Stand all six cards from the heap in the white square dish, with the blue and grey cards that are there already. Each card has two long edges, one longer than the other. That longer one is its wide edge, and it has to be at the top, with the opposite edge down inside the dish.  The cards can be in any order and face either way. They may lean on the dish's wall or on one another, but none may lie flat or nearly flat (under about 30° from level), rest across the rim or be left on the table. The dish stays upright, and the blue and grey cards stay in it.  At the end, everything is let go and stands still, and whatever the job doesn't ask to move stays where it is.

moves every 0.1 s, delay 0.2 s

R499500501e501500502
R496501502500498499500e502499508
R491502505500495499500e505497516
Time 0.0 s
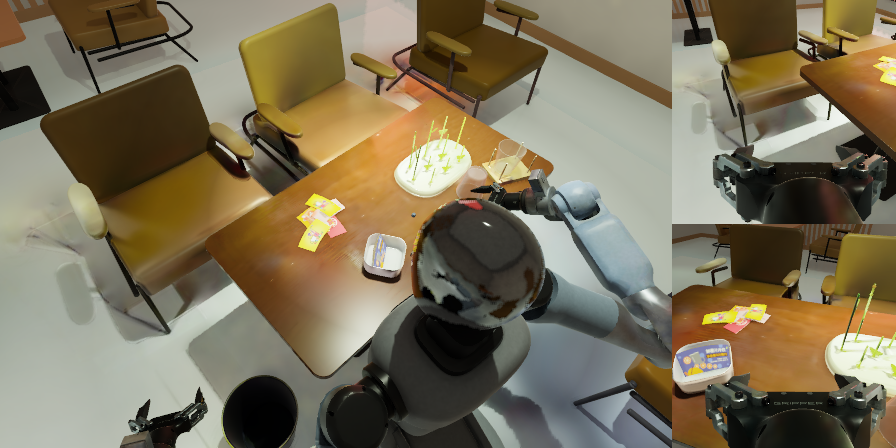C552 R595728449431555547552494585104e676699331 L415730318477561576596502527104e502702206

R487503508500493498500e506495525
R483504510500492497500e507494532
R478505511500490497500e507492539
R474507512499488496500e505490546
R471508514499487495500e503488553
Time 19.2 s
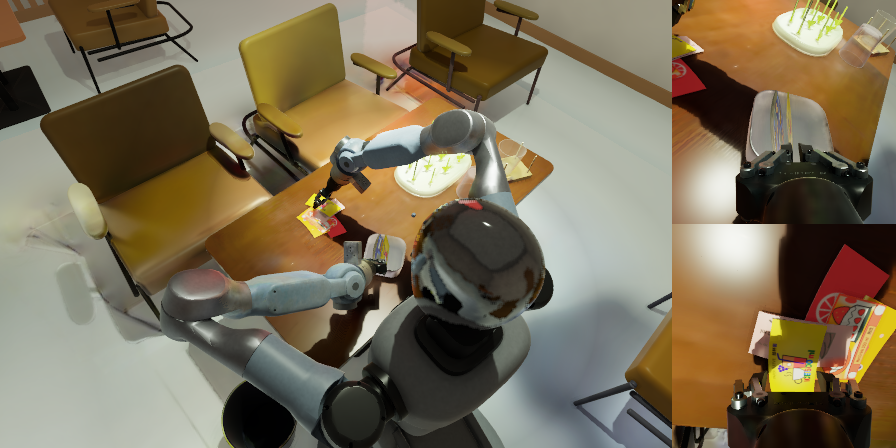C552 R490772485463592516446493416061e577648432 L540757420538568563592470476011e433672335

R500499500500500500490
R500500500500500500495
R500500500500500500495
R500485500500500500495 L496488493
R500470500500500500505 L492475487
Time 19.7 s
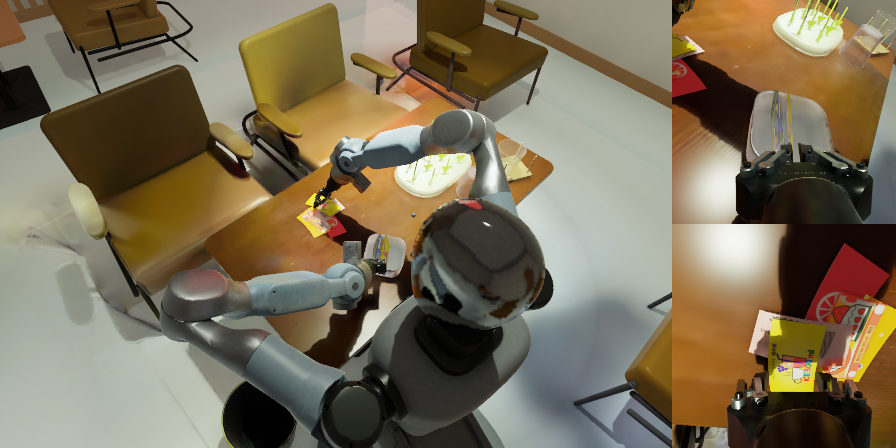C552 R490772485463592516446493416058e578648432 L540758420538568563592470476011e433672335

R500470500498508499500 L492472493503506507519
R503482496496515498500 L494478502505511513519
R504489492496517497500e489484490 L493481507505512515513
R504488492496517497500e488484489 L491482508506512515500
R506488494496517497500 L490482509506512514500
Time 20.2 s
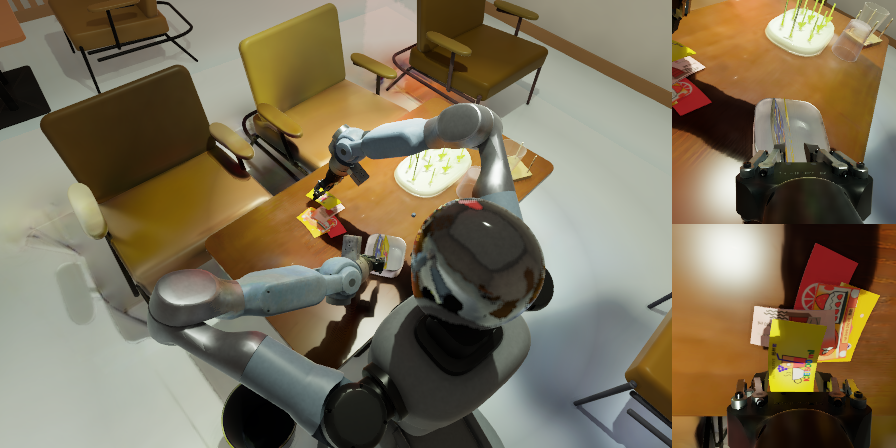C552 R491762484468593517433490426058e578642430 L536749417536571561592481467027e432662330

R508490495495518497500 L489484508505512515500
R508491493496518497500 L488485509506512515500
R507490494496518497500 L488485509506512515500
R508491493496518497500 L487487508505511515500
R508492494496518497500 L487487509505511515500
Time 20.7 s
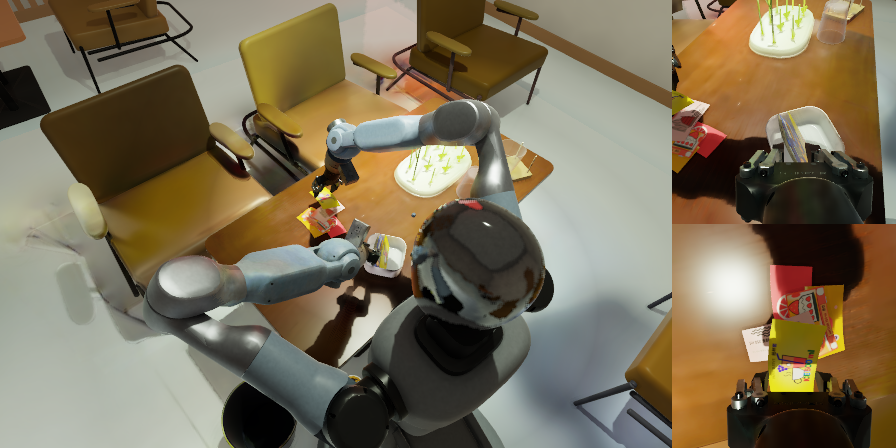C552 R494757479478596517412489453058e574636426 L532742420531574560584509446029e436649329

R508492493496518497500e501501501 L487488509505512515500
R508492493496518497500e503503502 L486488509505512515500
R506494490495518498500 L485489510505511515500e519467497
R507495491495518497500 L485490510505511515500e522465498
R508495491496518497500 L484490510506512516500
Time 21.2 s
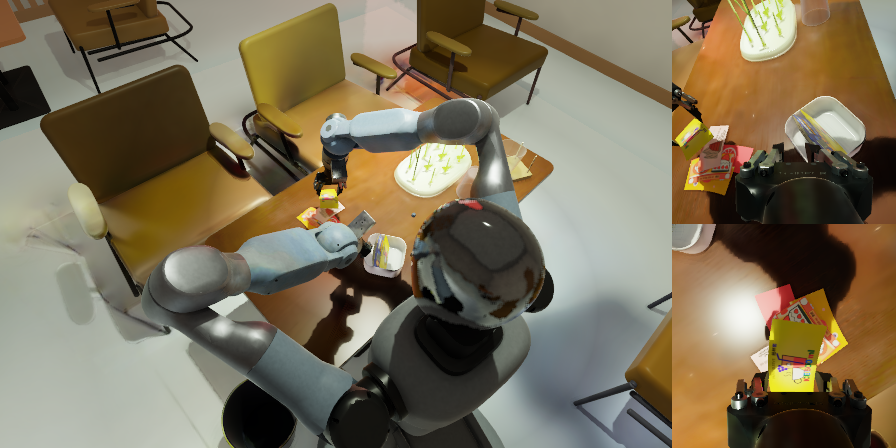C552 R498752474489598514401491486058e573634424 L526738423525576560564534431029e441638328

R507494492496518497500 L484490510506512515500
R508495491496518497500e503505504 L485492510505511515500
R507495491496518498500e504506505 L485492511505511515500e520478499
R508498488494518498500 L486493511505512515500e519480500
R508497490495518497500 L484493512505512515500
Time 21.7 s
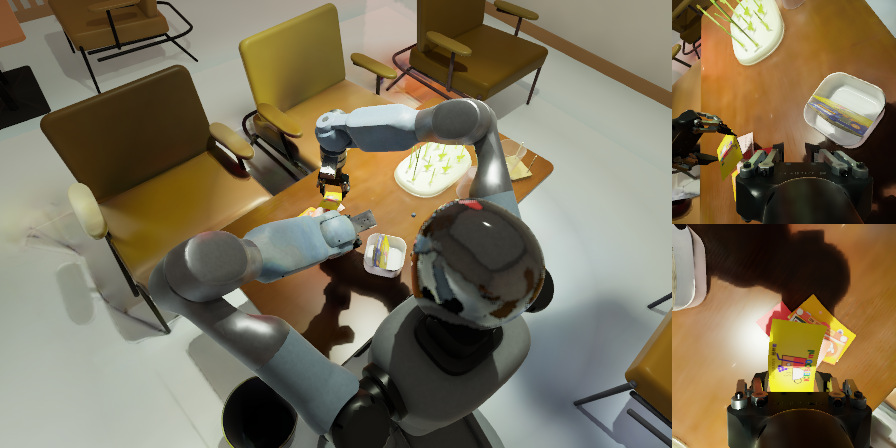C552 R502749469499600508402497520058e572635424 L519734427518576563536555424029e449626327

R508497491496518497500 L485495512505511515500
R508497490496518497500 L485495512505511515500
R509497490495518497500 L486496512505512515500
R509497490495518497500 L485496513505511515500e504498503
R506500495497511498500 L491498508502506508500e495505501
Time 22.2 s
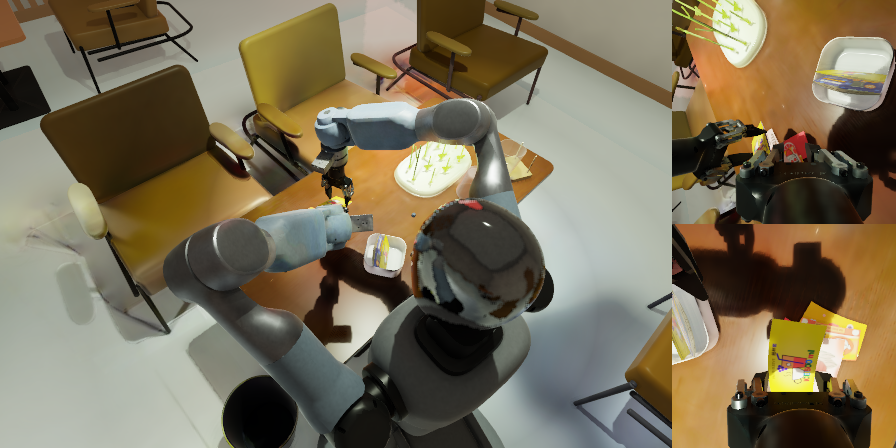C552 R506748462505600498414505551058e573635425 L511733433512574567503567426029e457619327

R506500496498510498500 L496500507502505506500
R507499494497512498500 L495500509503508508500
R507499495497511498500 L494500508503508509500e500503504
R504499499499507499500 L494498506502503505500e493506501
R503499499499506499500 L499500504501503503500
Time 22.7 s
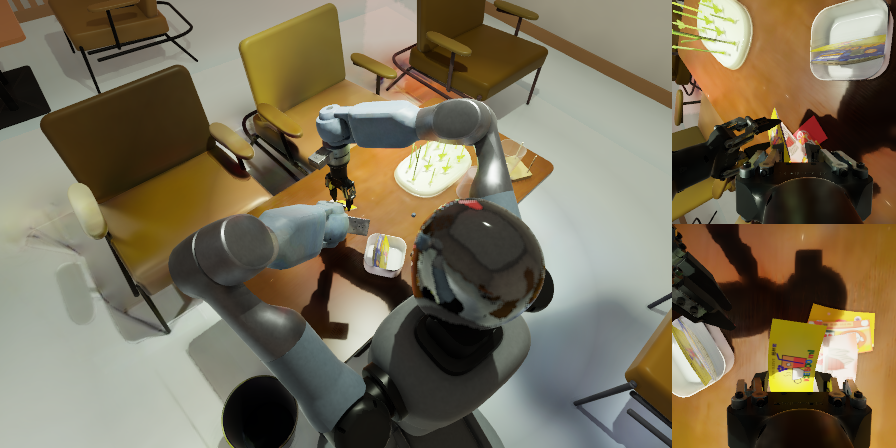C552 R509746458507599491428511568058e573636425 L506733437509572569480569431029e458619329

R504499498498506499500 L499501505502504504500
R505499498499506499500 L498501505502504505500
R504499498499506499500 L498501504501503505500e494507502
R504499497499505499500 L498500504501503504500e491509502
R504499498499505499500 L500500505501503503500
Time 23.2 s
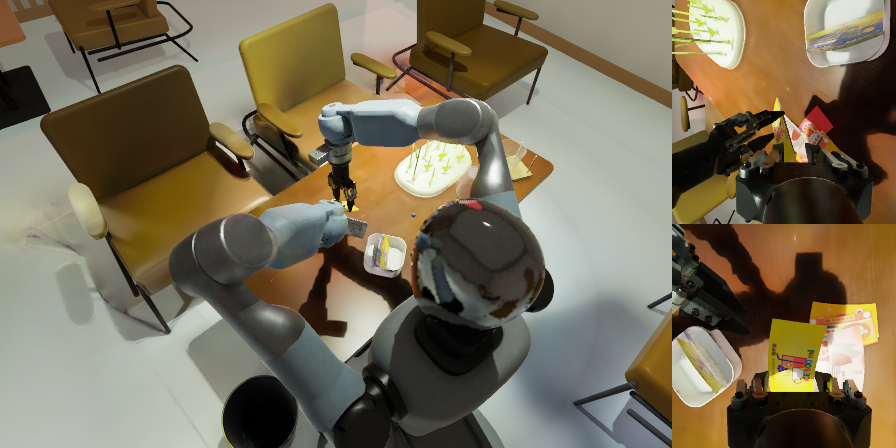C552 R510746457507599488435514574058e574636425 L505733439508570571471569434029e458620330

R504499499499505499500 L500500504501503503500
R503500499499503499500e496497497 Le496504501
Re495497497 Le495504499
R501500502
hold
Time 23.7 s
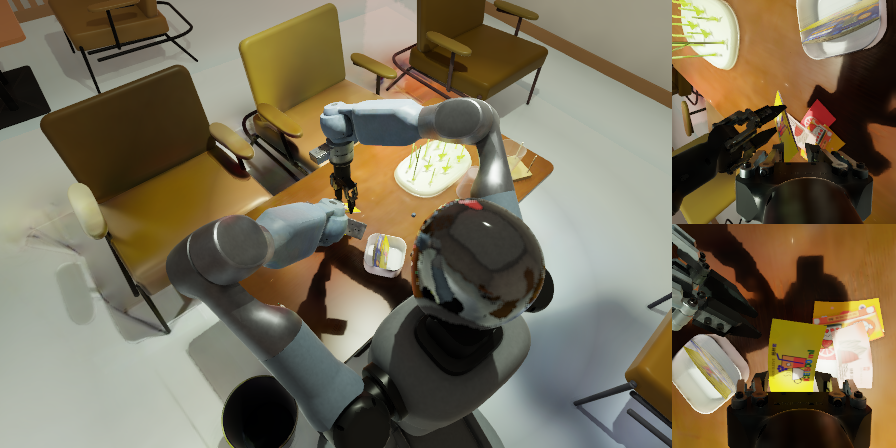C552 R511745455507599485441517579058e574635425 L503733441506570572463568437029e455623331

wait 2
L502505504507502498500
L503510507514503496500
L501519501511503496500
L502516500508503496500
L500510503509502496500
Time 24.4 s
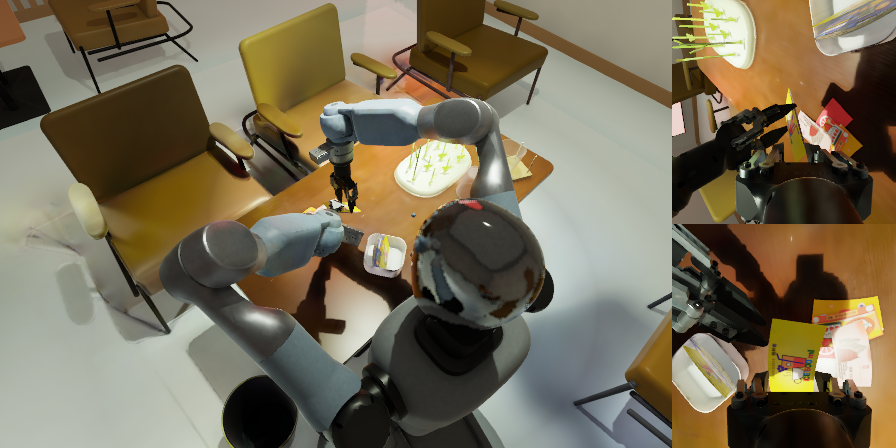C552 R511745456508599485441516579058e573635424 L504734445511559580464577448029e451628332

L500511503509501497500
L501513504506501497500
Re496496497 L503512507505502497500
Re496496497 L500506506503501499471
L499505501500500500471
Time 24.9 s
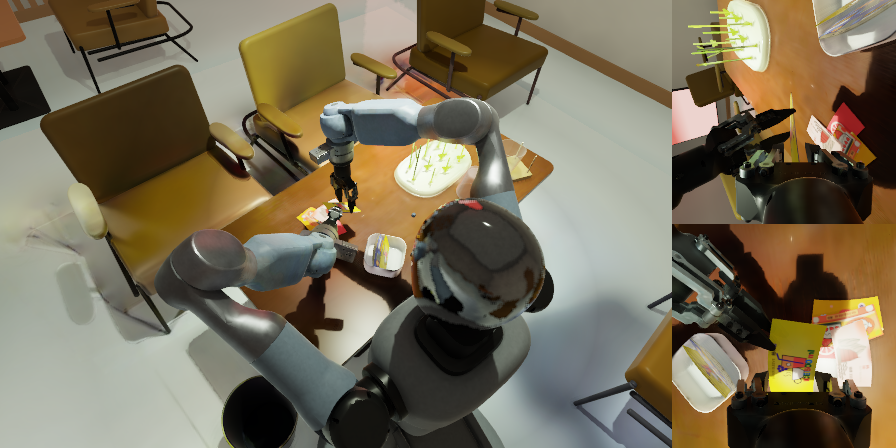C552 R511745456507599485441516579058e573634424 L505738448517545588467587462029e445638335

L500501500500500500481
R500500500500500500490
L499502499
R500500500500500500504 L499503499
R500499500500500500523 L499502499
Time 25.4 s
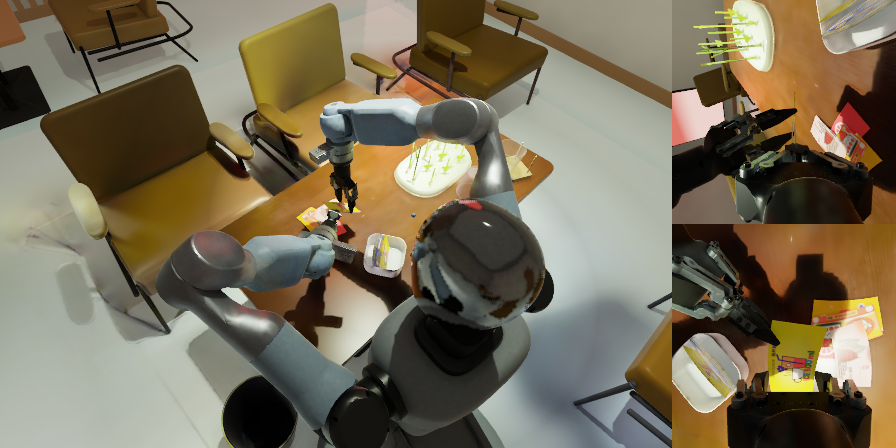C552 R511745456508599485441516579058e573634424 L505739449518543589468588464002e444641336

R500498501500500500523 L499502499
R498484503500500500517
R497472504500500500505 L501498500
R494479508 L506498496497496494499
R493493510501499501500 L511499492494492487499
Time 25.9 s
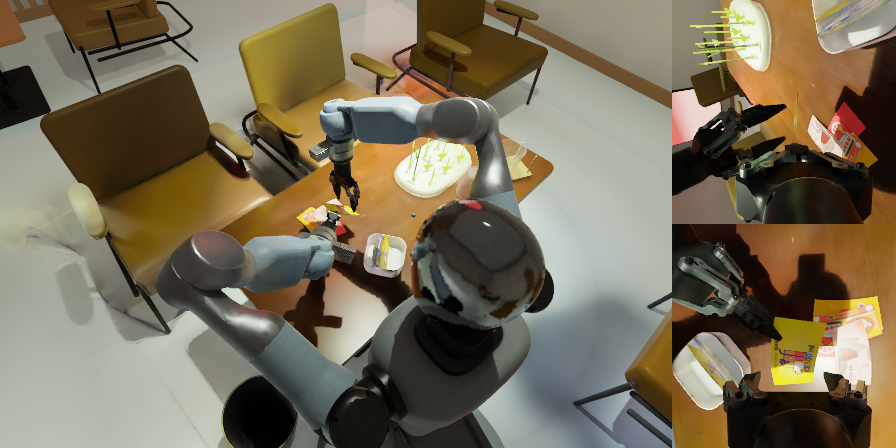C552 R511741456508598485441517579080e572633423 L505740448517544588468587463001e444641336

R494503509501498501500 L516498490493491485499
R494505509501498501500 L515498489493491485499
R494505508502498501500 L516496489494491484499
R494506508 L515497489493491484499e498502498
R494507507501499501500 L516497489493492484499e501497499
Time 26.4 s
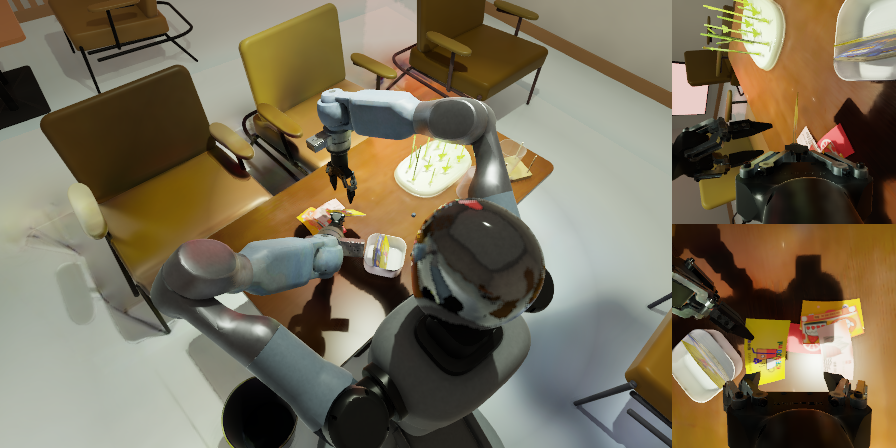C552 R508738461507599487439514578080e570633423 L510739444514550585494587450001e441645334

R495508507501499502500 L515494491494492486499
R495507507501498502500 L514494491494491486499
R495508507 L514495490494491485499e500499499
R495509507501499501500 L515496490493491484499e502494500
R495509506502498501500 L513495491494491486499
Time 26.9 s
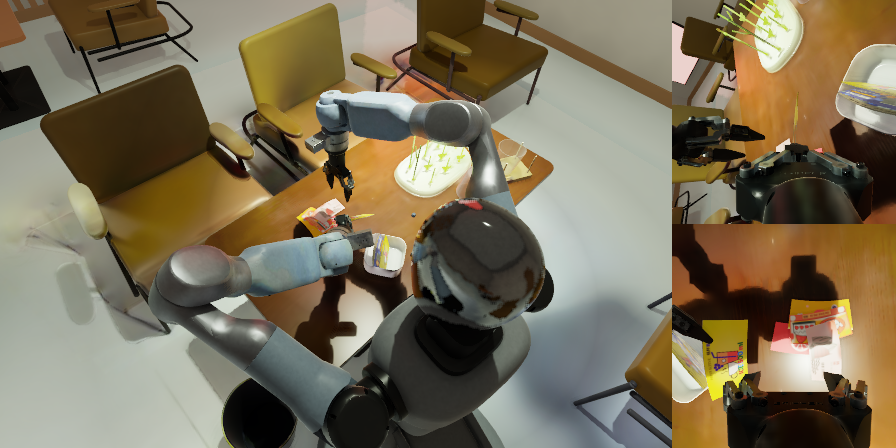C552 R506741465505599490437511577080e569635424 L516738440514557581523578442001e439647333

R495508505 L514494491494491486499
R495509505501498501500 L514497489493491485499e500498499
R495510506 L514497490494491484499e502494499
R496510506501498501500 L513496491494491486499
R495510506 L513498490493491486499
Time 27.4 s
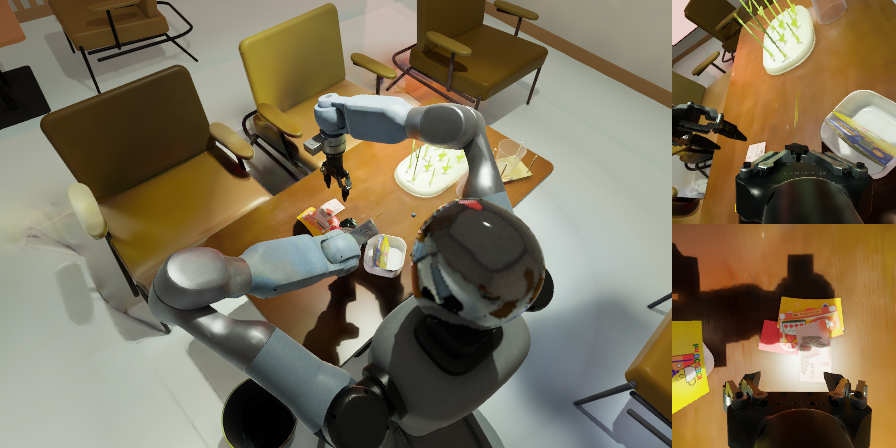C552 R504745469503600492435508576080e567639425 L523737434518563575557556440001e438648332

R495509505501499501500 L514497491494491485499
R495510505501499502500 L514498490494491484499e497504498
R496510504501498501500 L514498490493491484499e498503498
R497511504501498501500 L511499490493491486499
R496511504e502509505 L512499491494491485499
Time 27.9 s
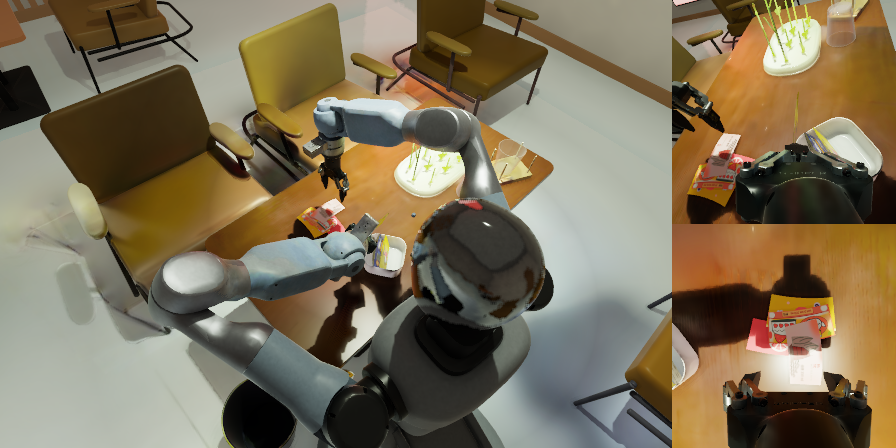C552 R502749472501600495434505575080e566641426 L529736429523567571577532445001e437650332

R497511504501499501500 L513501490493491485499
R497511504501499501500 L513502490493490485499
R497510503501498501500 L513501491494490485499
R497511503501498501500 L513503489493491485499
R498507501 L508502494496495491499
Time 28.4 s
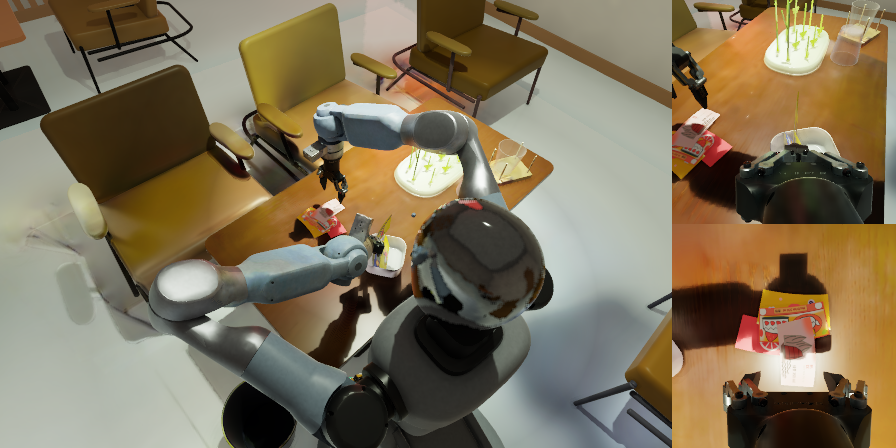C552 R500755475500600497432502573080e566645428 L535737425529569566591500459001e434656331

R498507501 L506502495497496492499
R497507502501499501500 L506503495496494491499
R498508501e505507505 L507504494495494491499
R499505499e506506505 L505502496498497494499
R499505498 L503501498498497495499
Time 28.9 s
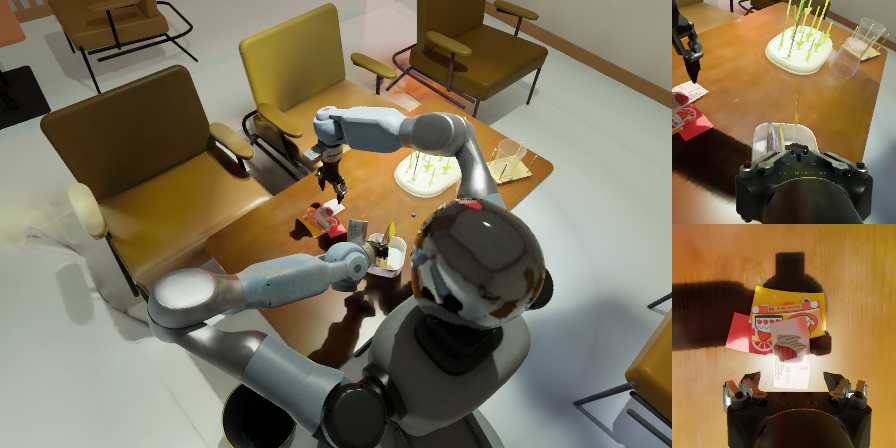C552 R499758477498600500430499572080e565647428 L538739421535569563593480470001e432663331

R498505499 L503502498498497495499
R499505500501499501500 L503502498498497495499
R499505500 L503503497498497495499
R500504498 L504502497498497495499
R499504500 L503502497498497495499
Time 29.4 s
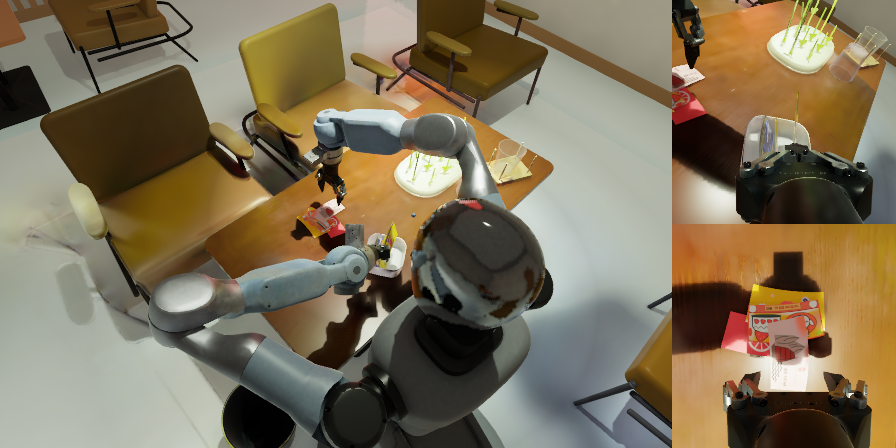C552 R499760477498600500430498571080e566649430 L540740420538568563593471477001e431667330

R499503500 L502501499499498497499
R499502499
Re503504502
Re503504502
R499502498
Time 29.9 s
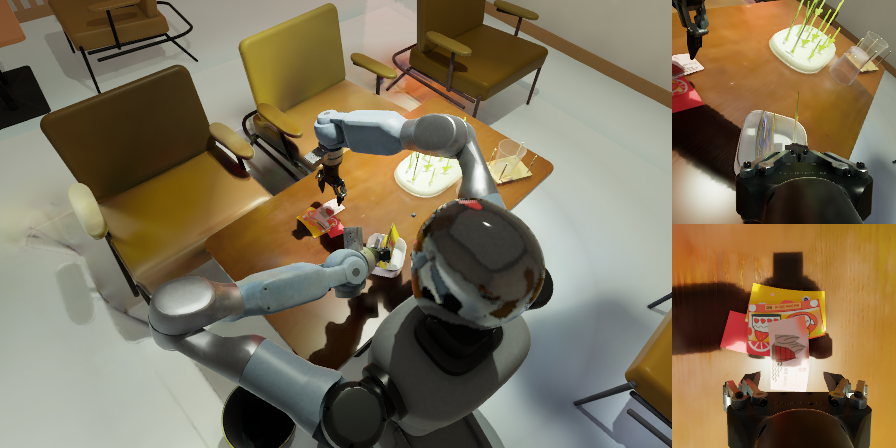C552 R499761477498600500429498571080e567650430 L541741419539568562592465480001e431669330

hold
hold
hold
hold
hold
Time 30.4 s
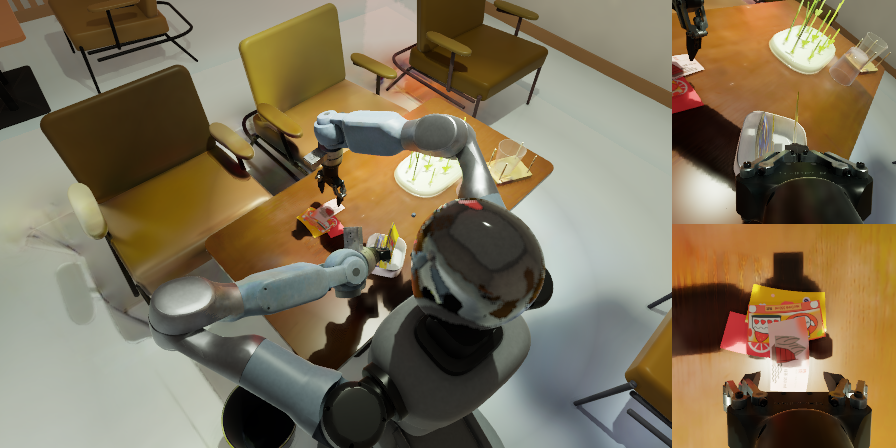C552 R499761477497600500429498571080e567650430 L541741419539568562592465480001e431669330

hold
hold
L499504503497495501505
L498508506494491501500
R501513500 L500519506497495501500
R502525500 L499530504
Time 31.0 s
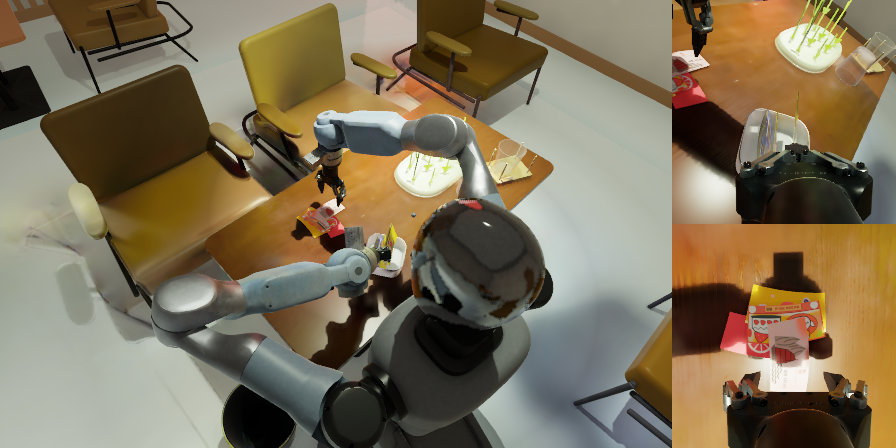C552 R499761477497600500429498571080e567651430 L540742420537569562592465484001e431669331

R503533498 L498541499
R502521499 L498526499
R502511500 L498516500
R500505502e503507503 L499511502
R500504500500500500495e503506503 L499510500500500500514
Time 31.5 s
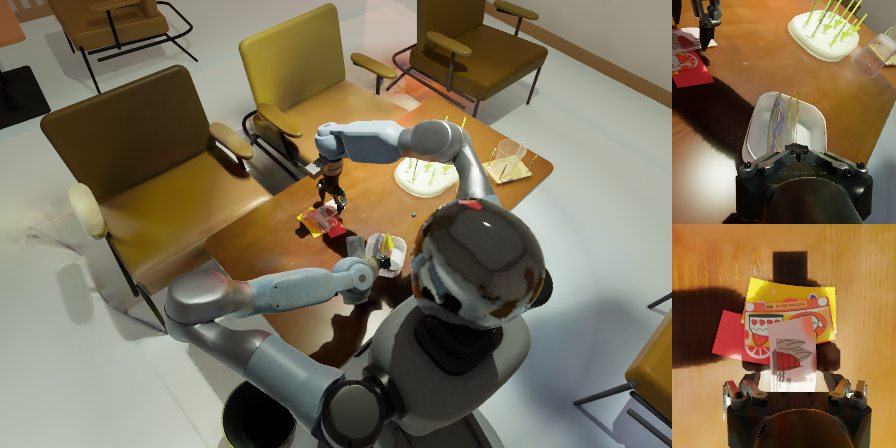C552 R499771476497600500430498571080e566656432 L540755421533571562593466489001e434675337

R499502498499500500495 L499505500500500500510
R499500500500500500490 L499501501500499500507
R499500500500500500490 L499501501
R499500499500499500490 L499501501
R499500499500499500490
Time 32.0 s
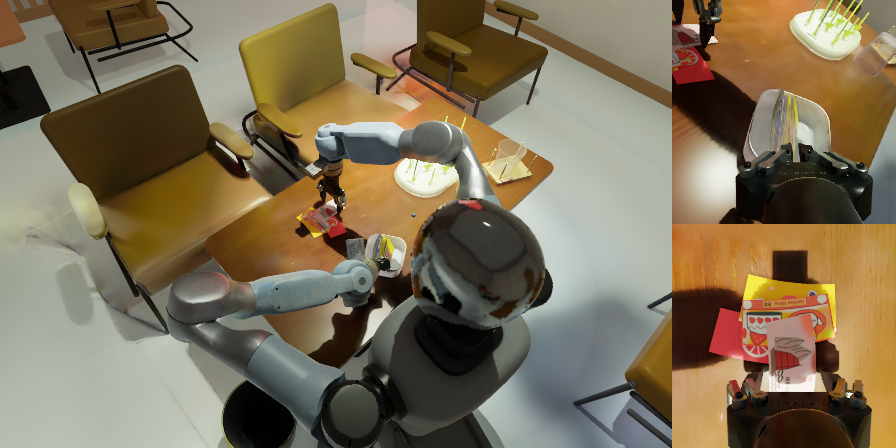C552 R500772477498600500430499571072e567658433 L540757421533571562593466489011e434677337

R499500500500500500490
R500500500500500500490
R500500500500500500490
R500500500500500500491
R500500500500500500495
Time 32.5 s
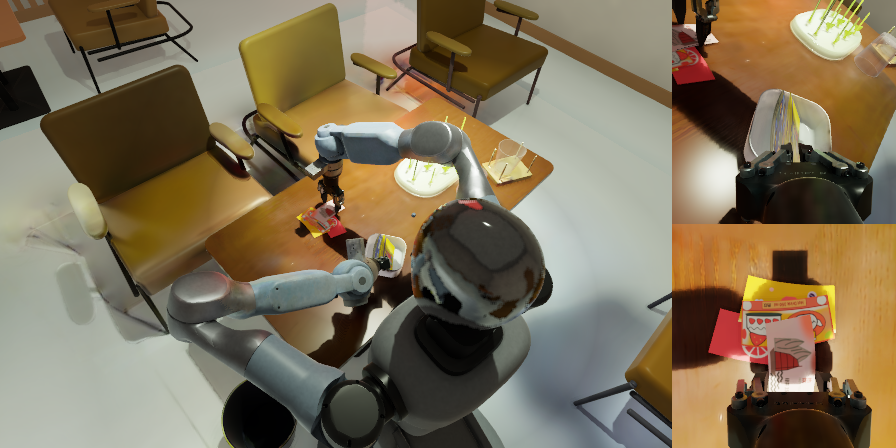C552 R499772477498600500429498571058e567657432 L540757421533571562593466490011e434677337

R500500500500500500495
R500485500500500500495 L496487493
R500470500500500500505 L492474487
R500470498502494506500 L492471494501497499519
R501479494503489511500 L493478501500494499519
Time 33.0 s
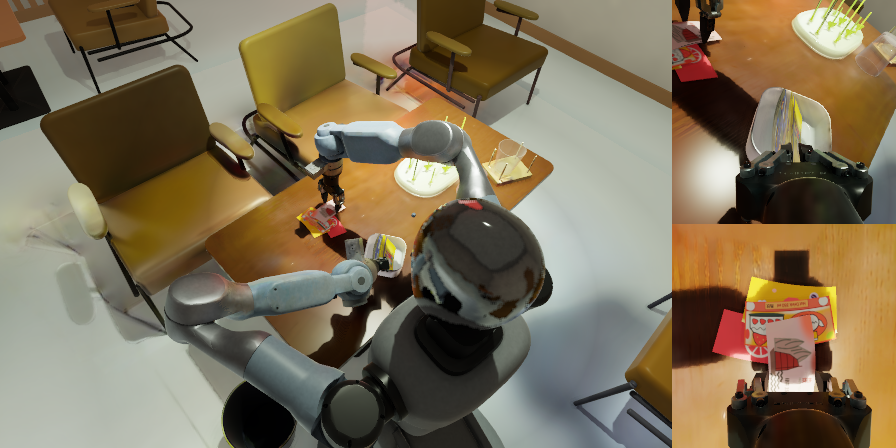C552 R500769476498600499429499571057e568656432 L539755419533572561593465491011e433676336

R505486486503487511500 L493484503499492499514
R503487482503486511500 L491483504500491499500
R503487480503485512500 L491485503500492499500
R505489482503486512500 L490486503499492499500
R506492480502486511500 L488487504499491499500
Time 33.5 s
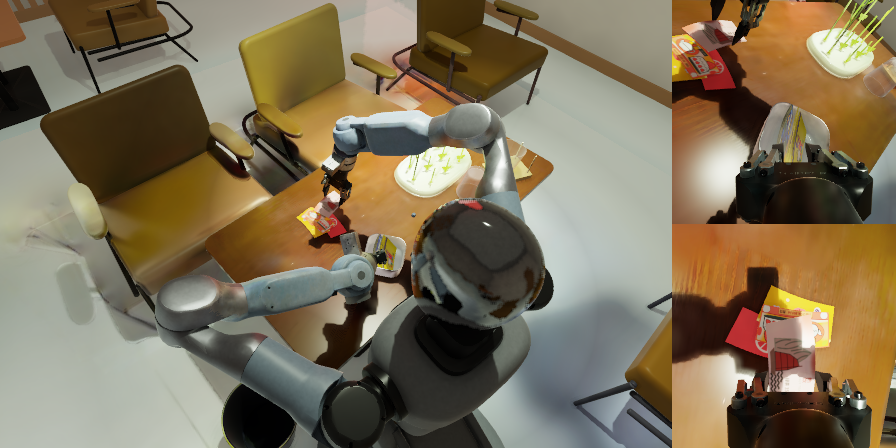C552 R500760474482598504420483557057e583646432 L534747419527572564593464502029e432672333

R506494480502486511500 L488487505500491499500
R506494480503486511500 L487489505500492498500
R506495480503487511500 L486490505499492498500
R506496479503486511500e538510497 L484492506499491499500
R507497480503486511500e537513496 L485491507500491499500
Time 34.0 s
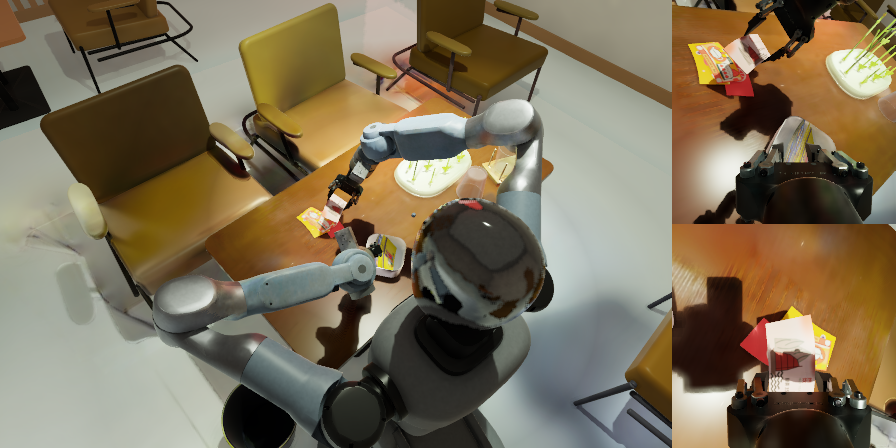C552 R503755466458591502414460532057e606645431 L527742421518574565590461519029e431671332

R505497479502487512500 L485493507499491499500
R505497479502487512500 L485494507499491499500e499509500
R506498481503487512500 L485495509500491499500e499513501
R506498481503487512500 L487498508499491498500
R504500487501492506500 L491498506499495499500
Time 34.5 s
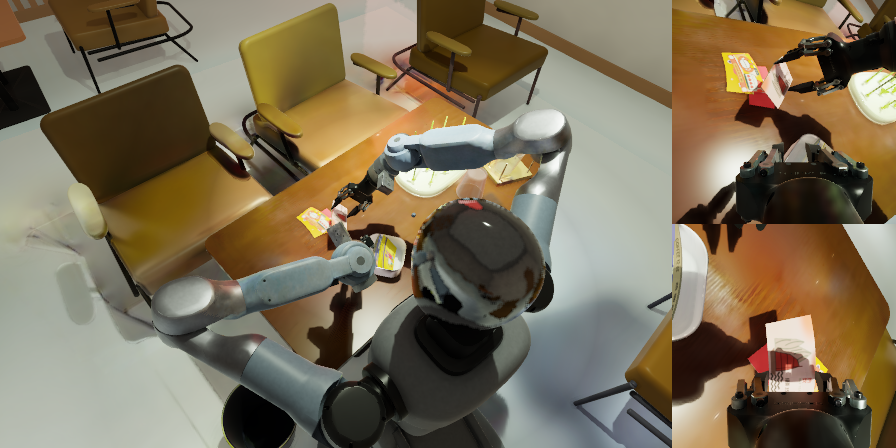C552 R506754457441580495420441508057e623651429 L519739424508575566585461534029e431671331

R504502489501493505500 L493499506500496499500
R503499488502491507500 L492500506500494499500e501512503
R505500488501493507500 L492501506499494500500e501514504
R502500493501496504500 L498500504
R501499494500496503500 L498499505500498499500
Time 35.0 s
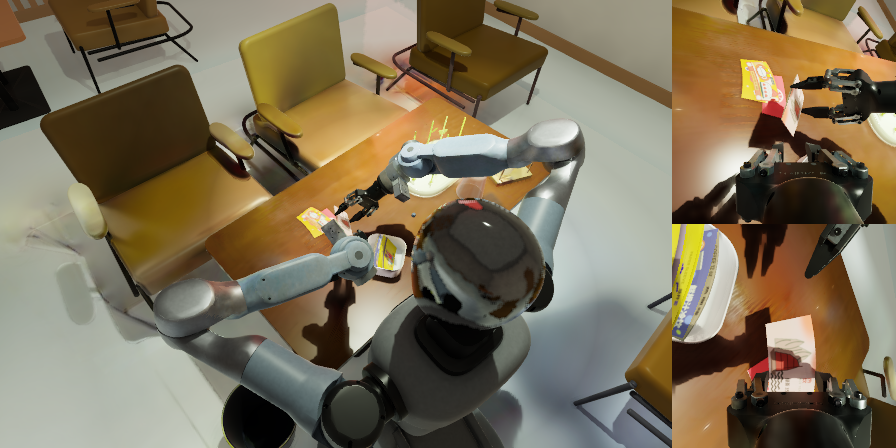C552 R508753451431572487429430492057e631656427 L513740427502576565580460545029e431675332

R501498494501495504500 L497500505500497499500
R502499496501496504500 L497501504500497499500
R502499495501497503500 L498501503500498500500
R501498495501497503500 L497500504500497500500e501508503
R501498494501496504500 L497500504e502509503
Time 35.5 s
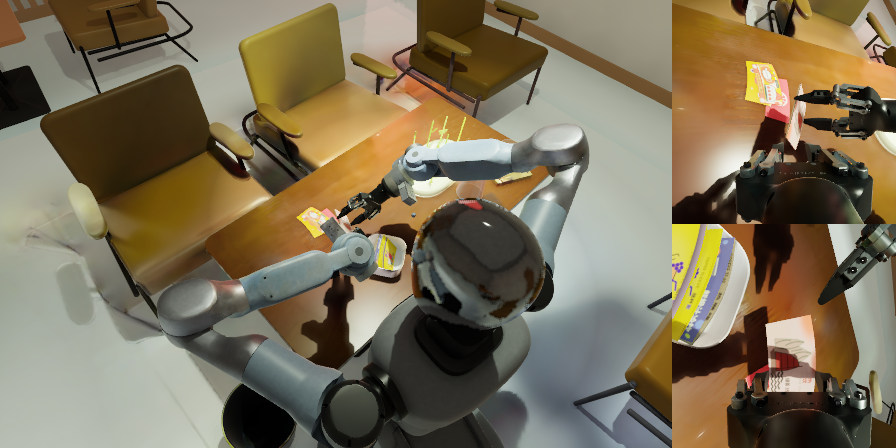C552 R509753448428567483434426486057e635659426 L512740429500576565577459549029e432678334

R501498496500496503500 L499500503500498499500
R501499498 L499500502
hold
hold
hold
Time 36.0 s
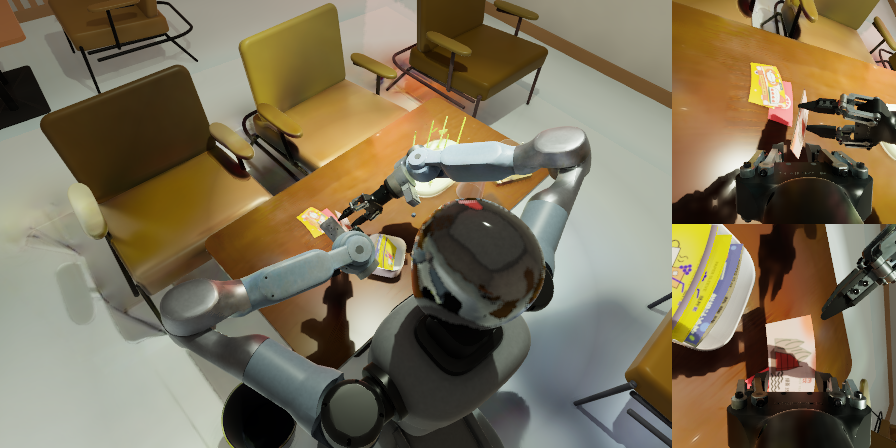C552 R510753446426564479438424482057e636660426 L510741430498577564576459551029e432680334

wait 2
L502503505505503498500
L503508508510506496500
L501514503507507495500
L501513501505506494500
L499509504506505494500
L498511503506505495500e492502481
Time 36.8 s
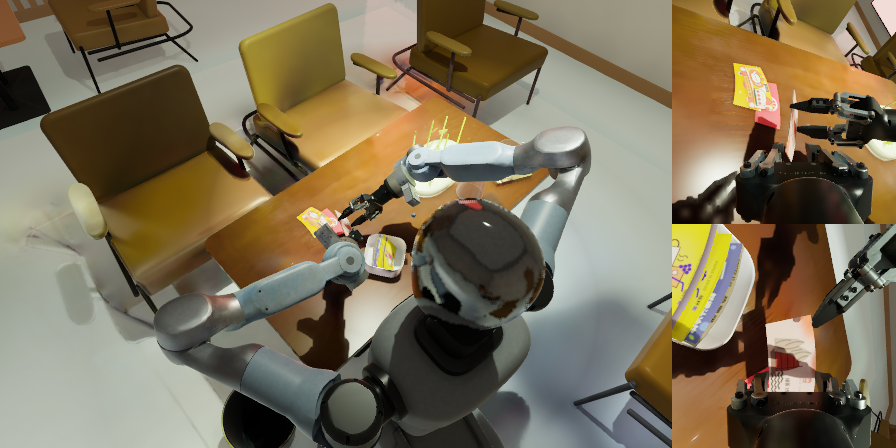C552 R510753446426564479438424482057e636660426 L512742433508568573576449540029e429685328

L499511506505504496500e496497489
L498510509504503497500
L498505506502502498470
L497505501500500500470
L499501500500500500480
